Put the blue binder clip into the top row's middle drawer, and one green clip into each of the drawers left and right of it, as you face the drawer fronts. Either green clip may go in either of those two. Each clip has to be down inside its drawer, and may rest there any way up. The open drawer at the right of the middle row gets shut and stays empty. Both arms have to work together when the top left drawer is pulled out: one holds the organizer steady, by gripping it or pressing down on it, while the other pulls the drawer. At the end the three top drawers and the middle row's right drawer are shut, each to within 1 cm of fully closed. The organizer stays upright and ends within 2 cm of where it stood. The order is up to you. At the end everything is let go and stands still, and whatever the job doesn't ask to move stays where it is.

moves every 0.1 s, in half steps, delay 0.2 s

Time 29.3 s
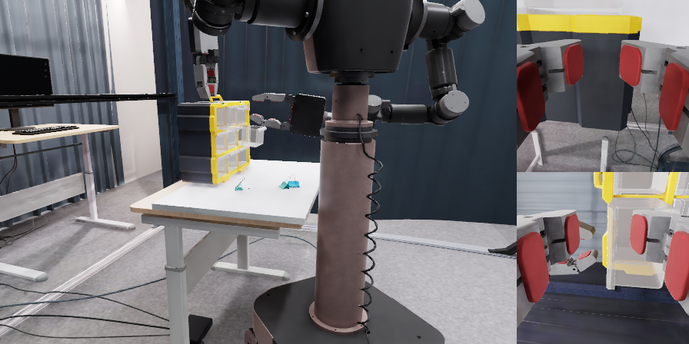C513 R498509584403486520486599501054e656513547 L457498573503599513470513406045e455397502

R508502527500502500500e502500507 L525502492500500500508
R508502527e500500506 L527500492
R508502525 L525500490
R507502522 L521500491e499500498
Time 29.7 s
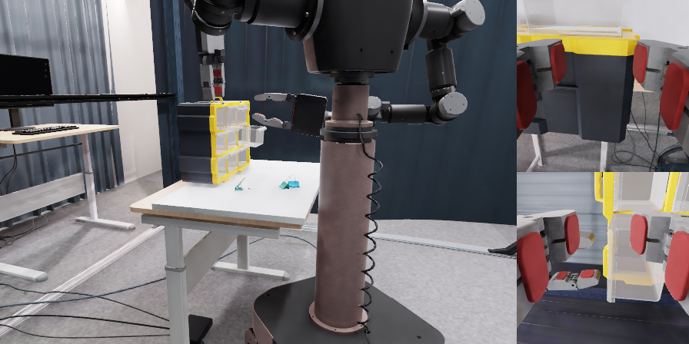C513 R500509590403486521486599501054e657513550 L463499571502599512470512405072e456395500

R506502524 L522500493e500500500
R506502526500502500500 L526500494499500502500
R508500527 L525502492
R508500525 L525502490
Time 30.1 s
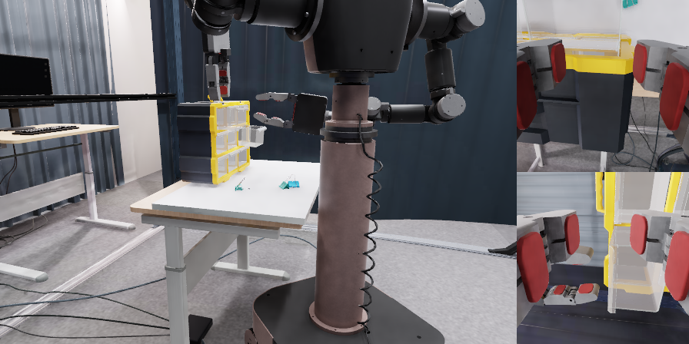C513 R501508595403486522486599501054e658512554 L468499570502599512470512405072e457394499

R508502527 L525502490
R508502527 L527500492
R508502527500502500500e502498509 L527500492e503502503
R506502524e501500504 L522502493499498502500e499504504
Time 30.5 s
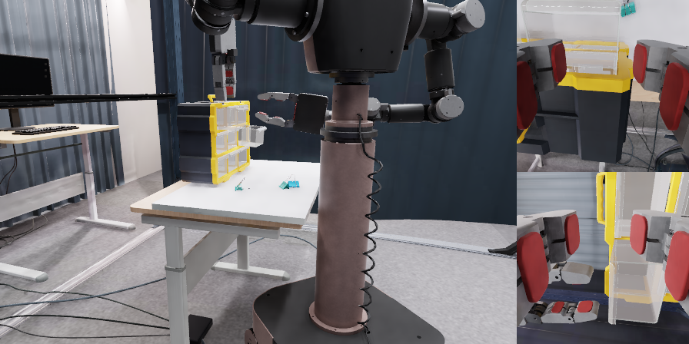C513 R503508601403486522486599501054e659512558 L474499568501599512470512405072e460392499

R506502524 L522504493
R508502527 L525504492
R508502527501502498500 L525504490
R508502527 L525504490
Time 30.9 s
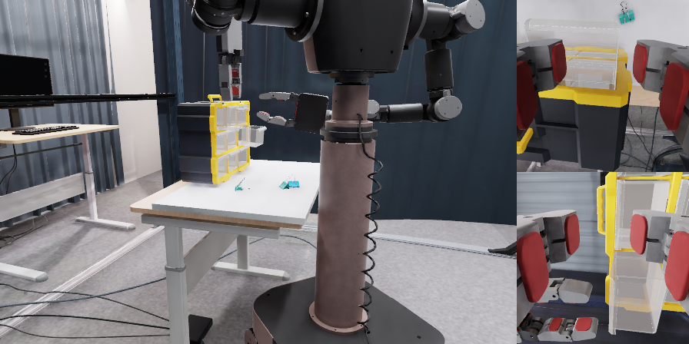C513 R504508606404486523486599501054e659512561 L479500566500599512471511405072e461392499

R508500527 L525504492498500501500
R508500527500502500500 L525504492
R509502527 L527506492
R506500524 L522504493
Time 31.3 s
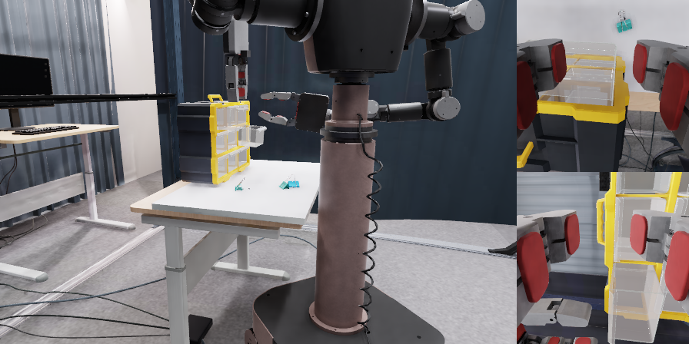C513 R506508612404486524486599501054e660511565 L485500564500599511471510405072e464391499

R504500524 L520508493499498502500
R506500526 L521514491e506506510
R507502529502502501500 L521516491498500501500e501508511
R505502528 L523516491
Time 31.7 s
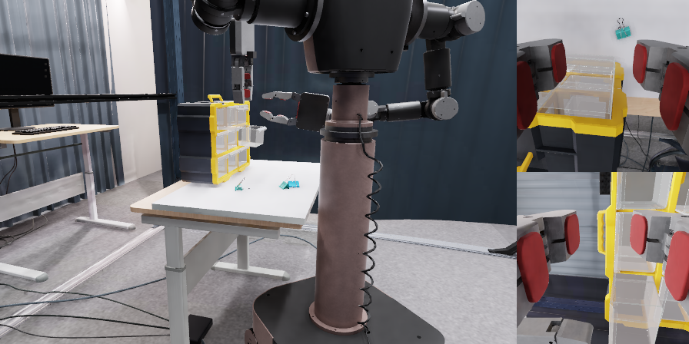C513 R507508617404486525486599501054e661510569 L490502563498599511472510404072e467390499

R506502526 L520516493499498502500
R505500522 L516512494
R497502520500502500500 L514514493499500504500
R490502522 L514520493
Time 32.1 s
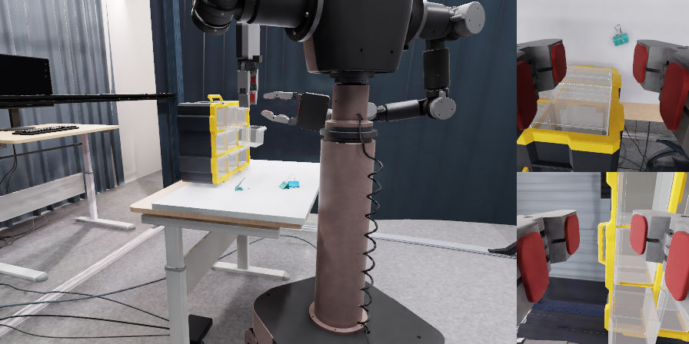C513 R508508623404486525486599502054e661508574 L494505561498599510473509404072e469391501

R486502523 L514524493498498501500e506512516
R490500516 L509516496e502512515
R486500513 L507518496498500501500
R480500513 L505524497497498503500
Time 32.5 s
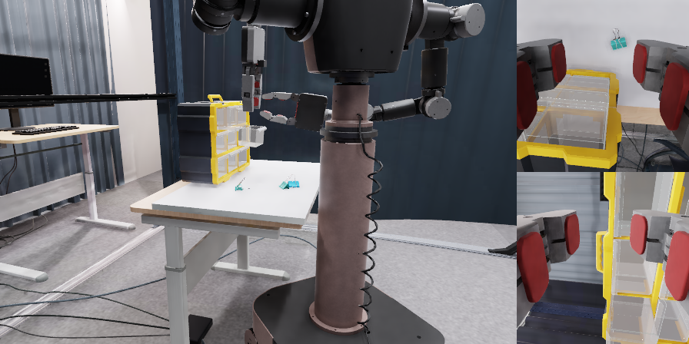C513 R506508627405486526486599502054e658507577 L497509559496600508474507404072e471392503

R476500512 L505528495
R476500512 L507528496499498504500
R476500514 L505526495
R476500514 L505526495498500501500
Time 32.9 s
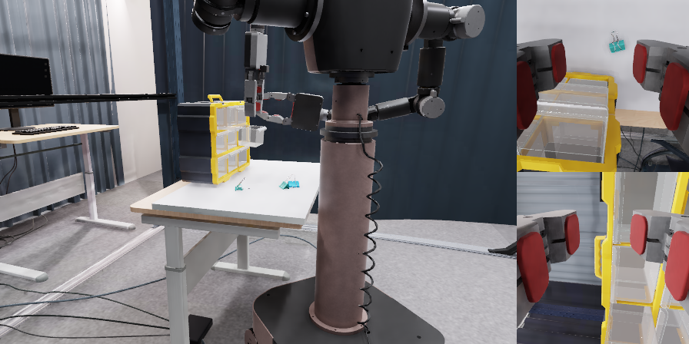C513 R501508630404486526486599502054e653505580 L498514559494600507475505403072e474394505

R477500510e473496499 L505524495497498503500
R477500510e473496499 L505526497
R478500513 L501528498498498501500
R476500514 L501528498497498503500
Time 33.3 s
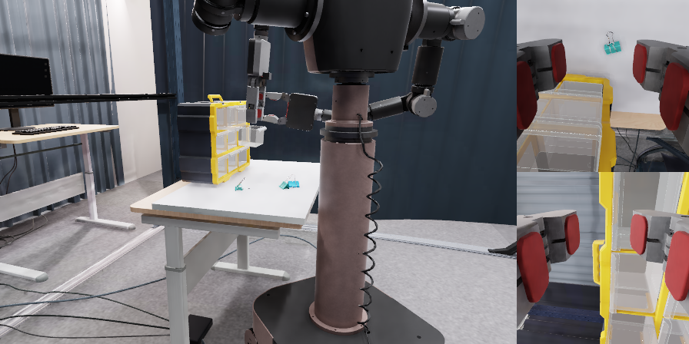C513 R496508632404486526486599502054e647504582 L499520559492599506476504403072e477395507

R474502514 L501528496
R486500507 L501516498
L499518498498498501500
L499526498
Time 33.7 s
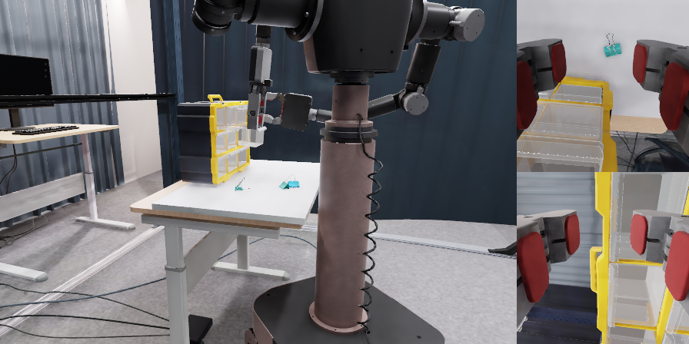C513 R491508634404486526486599502054e642502584 L499525558490599505477502403072e480398510

L501528498497498503500
Re499506487 L498526499
Re500506485 L499528498499498504500
L499528498
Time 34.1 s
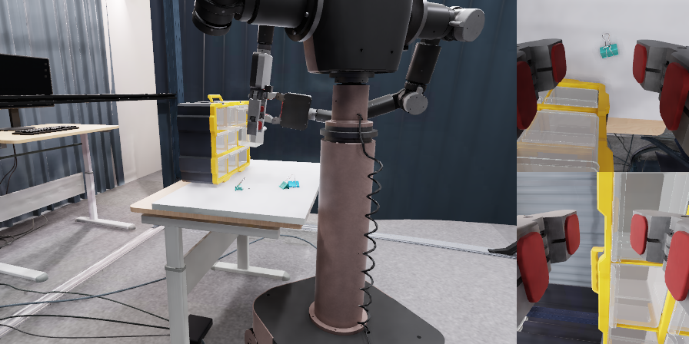C513 R491507635405485526485599503054e642502584 L499530558488599503478500402072e482400512

L499528498497498503500
L499524498e502524517
L498524499498498501500e498522516
L497528497497498503500
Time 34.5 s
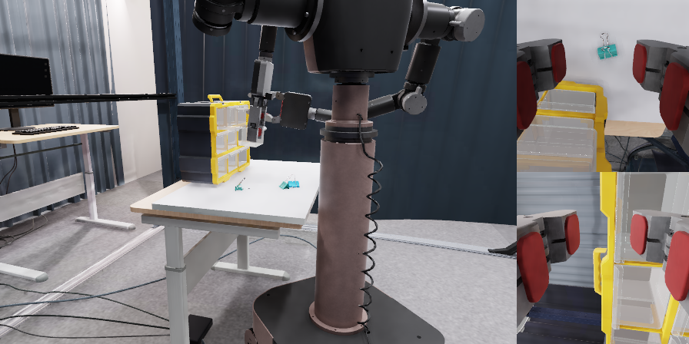C513 R491507635405485526485599502054e641502583 L499536558486599501480498402072e485404515

L494528498
L494528498497498503500
L494528498497496503500
L496528499497498503500e498530516
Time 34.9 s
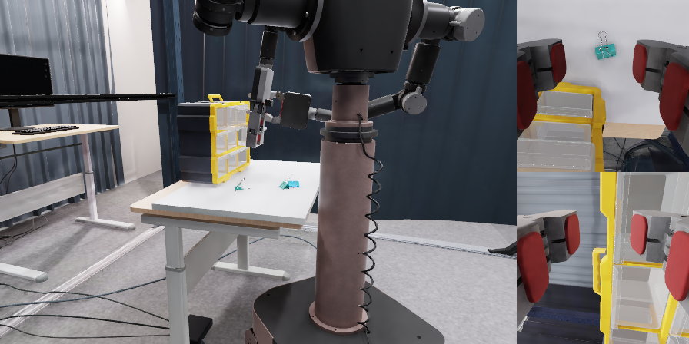C513 R491507635405485526485599502054e641502583 L498542557483599499481496402072e486408518

L492526498497498503500e494532517
L499518498
L496516501498498501500
Re499504489 L492522500
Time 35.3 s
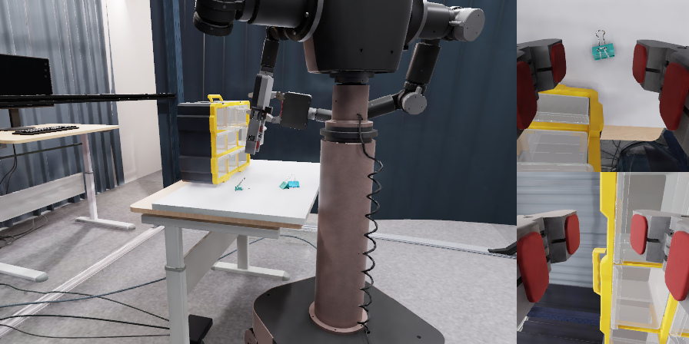C513 R491507635405485526485599502054e641502582 L497547557482598497483494402072e486414521

Re499504489 L490522499498498501500
L491518502
L494518500499500502500
L492518498e489524510
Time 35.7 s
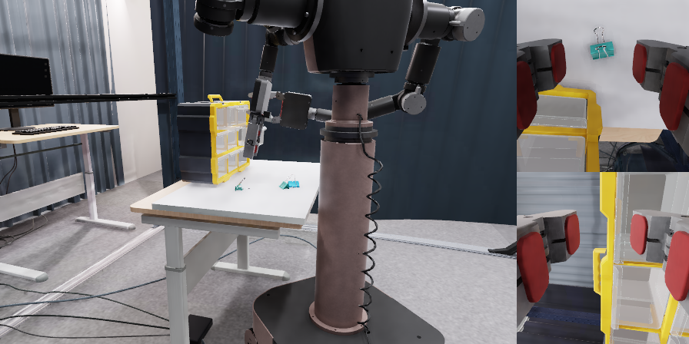C513 R491507635405485526485599502054e641503581 L494551557480598495485492401072e486417522

L494516498499498502500e485526511
L496514499
L496512499498500501500
L496510499
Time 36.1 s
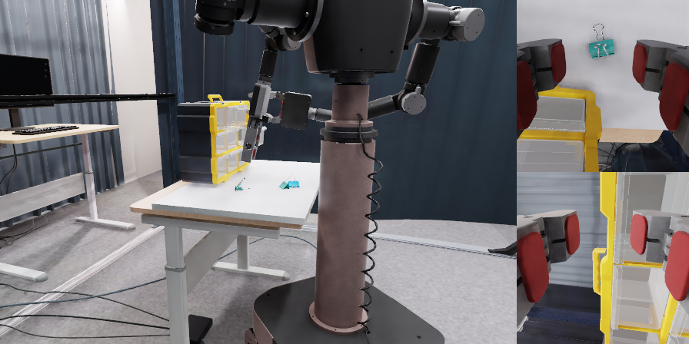C513 R491507635405485526485599503054e641503581 L493554557479598495485492401072e485421523

L498512499
L496510501499498502500e490518506
L496508499e488520505
L501508498
